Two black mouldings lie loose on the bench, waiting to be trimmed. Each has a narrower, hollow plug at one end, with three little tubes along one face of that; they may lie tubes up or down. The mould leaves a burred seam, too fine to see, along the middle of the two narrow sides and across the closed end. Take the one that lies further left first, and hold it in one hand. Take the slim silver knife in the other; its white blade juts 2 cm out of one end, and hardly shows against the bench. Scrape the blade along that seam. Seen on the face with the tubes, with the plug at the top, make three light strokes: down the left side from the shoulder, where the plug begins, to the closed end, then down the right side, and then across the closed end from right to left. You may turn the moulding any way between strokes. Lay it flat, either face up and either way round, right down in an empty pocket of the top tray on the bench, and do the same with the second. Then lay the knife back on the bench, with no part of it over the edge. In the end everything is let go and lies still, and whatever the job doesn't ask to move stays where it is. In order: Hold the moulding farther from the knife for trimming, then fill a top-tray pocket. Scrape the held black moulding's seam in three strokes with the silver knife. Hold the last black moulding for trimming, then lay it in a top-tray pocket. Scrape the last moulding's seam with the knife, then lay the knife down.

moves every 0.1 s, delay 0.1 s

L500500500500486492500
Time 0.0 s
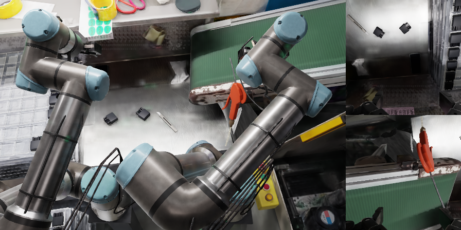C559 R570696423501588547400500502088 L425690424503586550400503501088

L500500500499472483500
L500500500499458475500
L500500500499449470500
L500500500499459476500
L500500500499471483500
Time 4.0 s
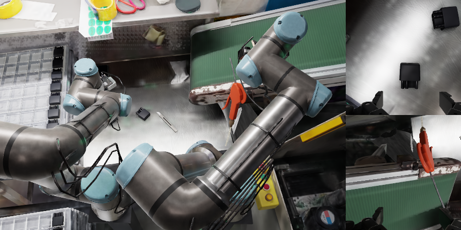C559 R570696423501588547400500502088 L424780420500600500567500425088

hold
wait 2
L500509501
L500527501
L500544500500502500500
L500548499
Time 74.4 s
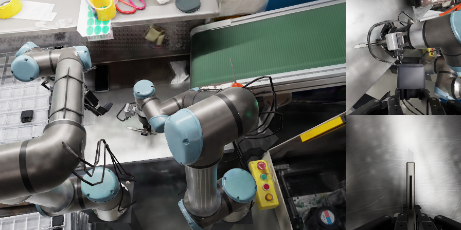C559 R473795407500600500522500598013 L434734393568564464557423470037

R503449500508501516490
R501438498510502522490
R498431497512502525490
R494427496513502527490
R490426494514502528490
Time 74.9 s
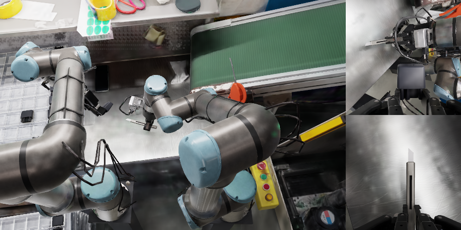C559 R473780407484598508524496597013 L434734393568564464557423470037

R485426493514502529490
R482426492515502529490
R478426490514502529490
R475427489514502529490
R480445491511502522490
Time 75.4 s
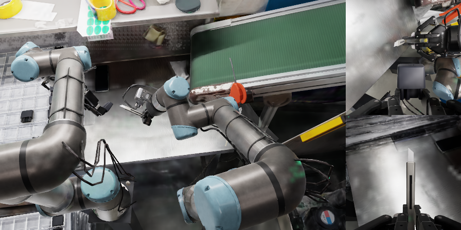C559 R469757405456587523528489595013 L434734393568564464557423470037

R486463493507501515490
R492479495504501509490
R496490497502500504490
R498496498
R499499499
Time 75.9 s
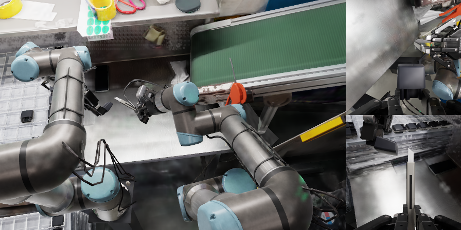C559 R465746403443577530531487594013 L434734393568564464557423470037

hold
hold
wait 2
R498503501 L500500500485486508490
R496504501 L500500500471472515490
R495505500 L500500500457460522490
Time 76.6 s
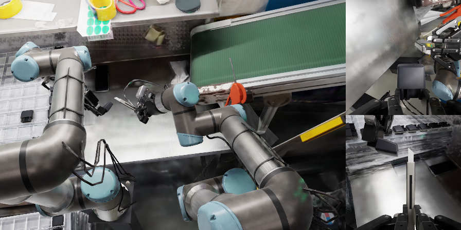C559 R464746403443577530531486594013 L434734393568564464559423474037

R494505499 L500500500449451527490
R492507497 L500500500444447529490
R490509494 L500499500442445530490
R487511492 L500500501446450528490
R486512491 L500500501452455525490
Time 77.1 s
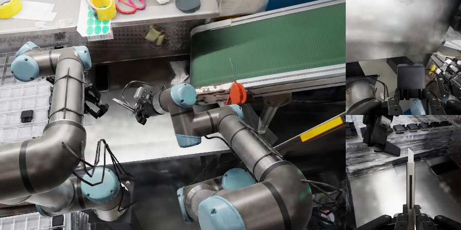C559 R462748403443577530531487594013 L434734393568564465573446543037

R486512491 L500500501459461521490
R487511492 L501500500466468518490
R488510493 L501500500470472516490
R488510493 L501500500473474514490
R489509494 L500500500475476513490
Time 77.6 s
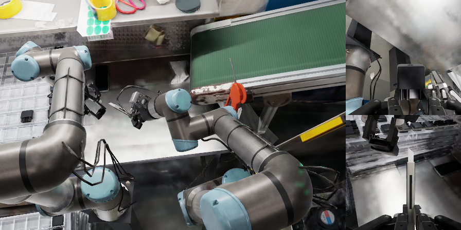C559 R458751400443577530531487594013 L434734393568564464554489583037

R490508494 L500500500477478512490
R491507495 L500500500479480511490
R493506495 L500500500482483509490
R494506495 L500500500487488506490
R494505495 L500500500492492504490
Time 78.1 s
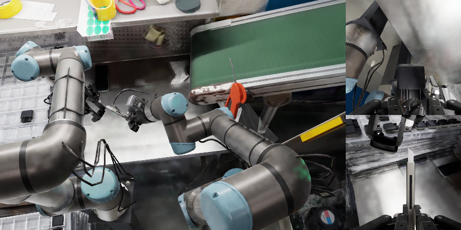C559 R455754399443577530531487594013 L434734393568564464534515593037

R495504495 L500500500495496502490
R495504496 L500500501498498501490
R495503496
R496503496
R496503497
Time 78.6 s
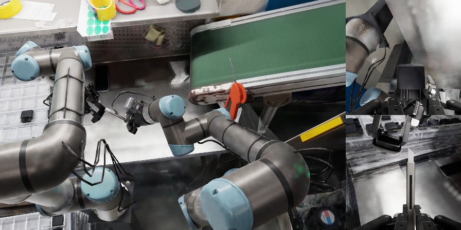C559 R454755397443577530531487594013 L434734393568564464529521593037

R497503497
R497502497
R498502498
R498501497
R498500497
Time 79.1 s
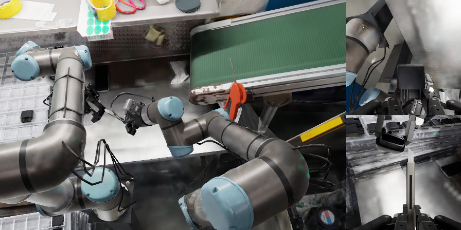C559 R453756397443577530531487594013 L434734393568564464529521593036

R498500497
R498499497
R499499496
R499499496
R499498496
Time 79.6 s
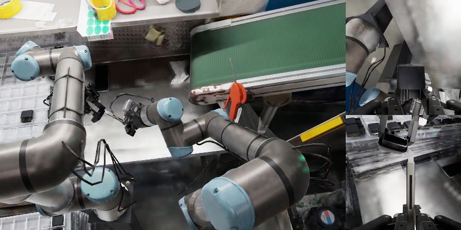C559 R452756396443577530531487594013 L434734393568564465529521593036

R499499496
R499499497
R499499498
R499499498
hold
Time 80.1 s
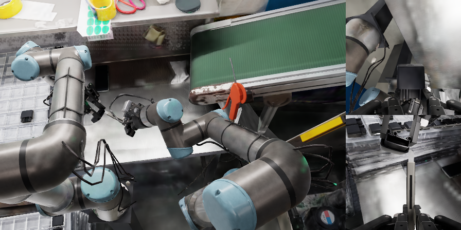C559 R452755395443577530531486594012 L434734393568564464529521593036

hold
R497502499
R495504499
R492507499
R491509499
R489510499
R489511499
R488512499
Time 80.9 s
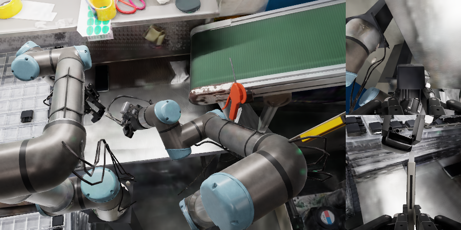C559 R450758395443577530531487594013 L434734393568564464529521593036

R488512499
R489511500
R490510500
R491509503
R492509506
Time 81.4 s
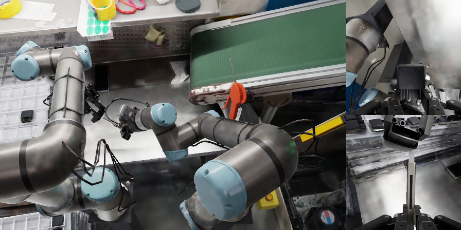C559 R447761394443577530531487594013 L434734393568564464529521593036

R499510507 L500500500516515492490
R506512506 L500500500531530484490
R507509505 L500500500531529484490
R513508501 L500500500541538479490
R516505499 L500500500547545476490
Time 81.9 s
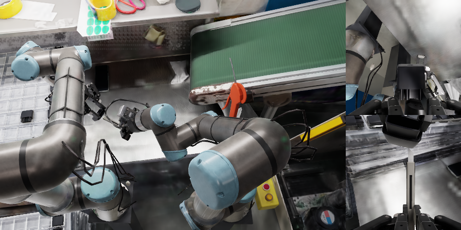C559 R447764396443577530531487594012 L434734393568564464546501589036

R517498498 L500500499552549473490
R518492497 L500500499555552472490
R515490497 L500500499548545475490
R515487497 L500501499548545475490
R514485497 L500501499548546475490
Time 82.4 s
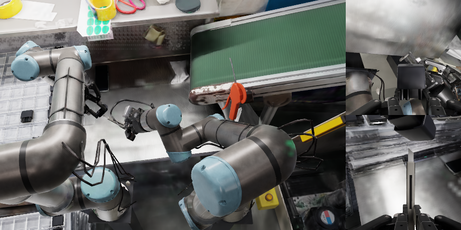C559 R452764395443577530531487594012 L434734393568564465573448545036

R513486497 L500501499543540478490
R513485497 L500501500545543477490
R514484496 L500500499547544476490
R512485497 L500500500542540478490
R513485497 L500500499544542477490
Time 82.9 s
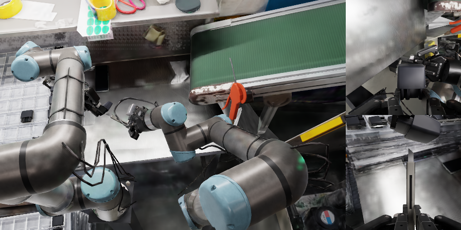C559 R456759394443577530531486594012 L434734393568564465562424481036

R513484497 L499500499546544476490
R512486497 L499501499542540478490
R513485497 L499501499544542477490
R513484497 L500501500545542477490
R512485497 L500501500542540478490
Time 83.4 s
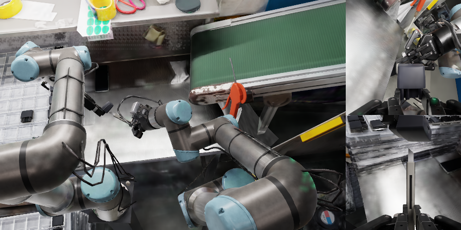C559 R459755393443577530531487594012 L434734393568564465524435428036

R512485497 L500500500541539479490
R511485498 L500500500539537480490
R511486498 L500500499537535481490
R510487498 L500500499533531483490
R505489500 L500501499532530483490
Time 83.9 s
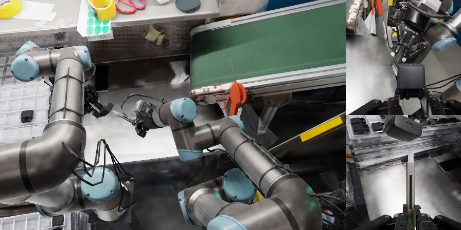C559 R463751392443577530531487594013 L434734393568564465479471407036

R500490501 L500501500530529484490
R496491502 L500501500529527485490
R494492502 L499501500527526486490
R493493501 L499501499525524487490
R494495501 L499501499519518490490
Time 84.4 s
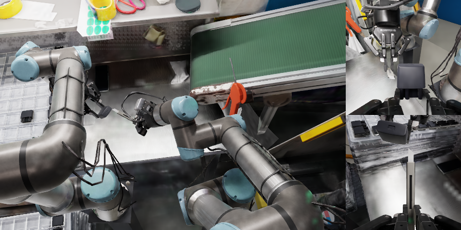C559 R463748392443577530531487594013 L434734393568564465449506414036

R494495501 L500500499512512493490
R494495501 L500500499507507496490
R494496501 L500500500503503498490
R495496500
R495496500
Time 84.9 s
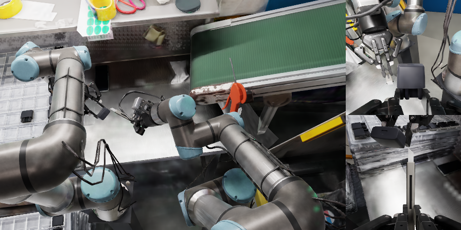C559 R461747392443577529531487594013 L434734393568564464440521423036

R495496500
R495496500
R496497500
R496498500
R497498499
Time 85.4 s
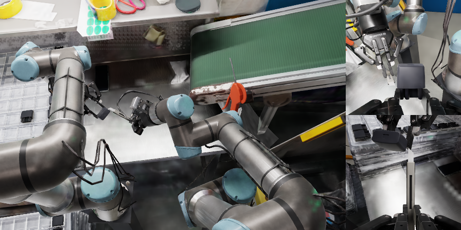C559 R460747392443577529531487594013 L434734393568564464440521423036

R497499499
R497499498
R498499499
R498499498
R498499498
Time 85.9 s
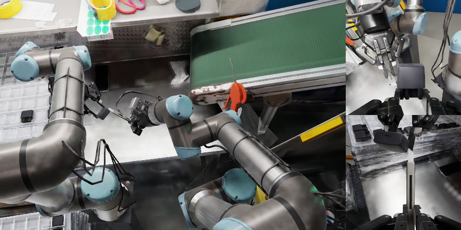C559 R459747392443577530531487594013 L434734393568564464440521423036

R497499497
R497499497
R497499498
R498499498
R498499499
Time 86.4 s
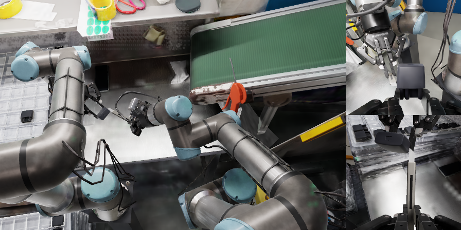C559 R459747391443577530531487594013 L434734393568564464440521423036

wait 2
R500497498
R501495496
R503492494
R505490492
R506488491
R506487491
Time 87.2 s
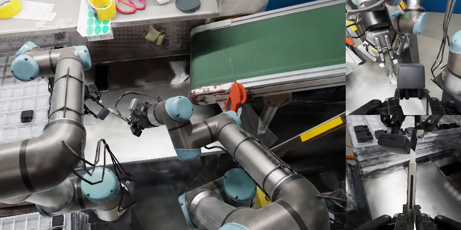C559 R459745390443577530531487594013 L434734393568564464440521423036

R506487490
R506487490
R506488491
R506488492
R507488495
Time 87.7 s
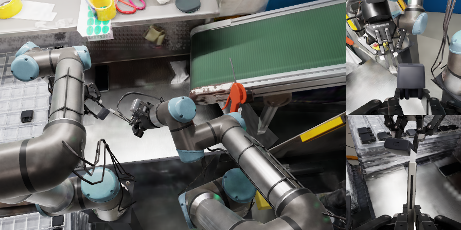C559 R462742387443577530531486594013 L434734393568564464440521423036

R509488498
R509491505 L500500500492492504490
R509495512501498500490 L500500500484485509490
R509498518502498499490 L500500500476477513490
R508500519502497499490 L500500500473475514490
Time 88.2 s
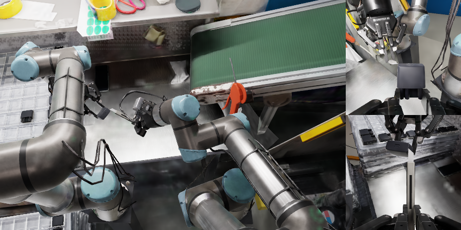C559 R464740387443577529531486594012 L434734393568564464444515419036

R506502521503497499490 L500500500471472516490
R505504522503497499490 L500500500469471516490
R504505523503497499490 L500500500468469517490
R503505522503497499490 L500501500469471516490
R502506522503497499490 L500501500468470516490
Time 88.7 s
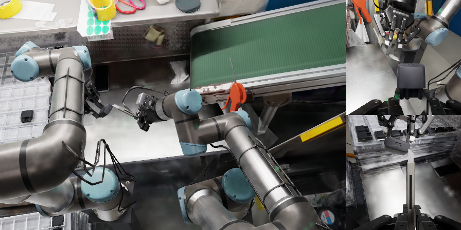C559 R466741393443577530528484595012 L434734393568564465470480407036

R500508522503497499490 L500501499468470517490
R499509522503496499490 L500501499466469517490
R499508520502497499490 L500501499469471516490
R498509519502497499490 L500500499470472516490
R497509518502497499490 L500500499471473515490
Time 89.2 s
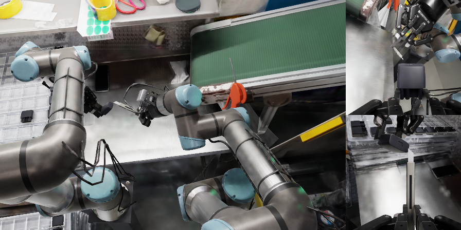C559 R466743399443577530524481595012 L434734393568564465505447415036

R496509516502497499490 L500500499472474514490
R496509515502497499490 L501500499474475514490
R496508514502497499490 L501500500476477513490
R497506510 L501500500482483509490
R496506508 L501501500488489506490
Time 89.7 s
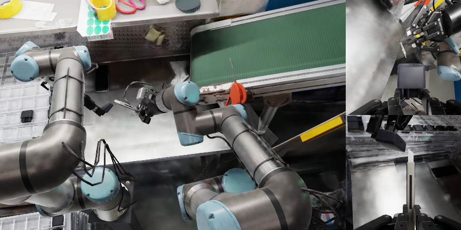C559 R465746404443577529521479596012 L434734393568564465535429438036

R495505506 L500501500493494503490
R494506504 L500501500497497502490
R494506503
R494506503
R494506502
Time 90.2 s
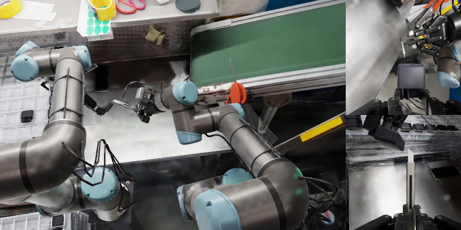C559 R464748406443577529520479596012 L434734393568564465542426447036

R495505502
R495505501
R496505501
R497504501
R497503500
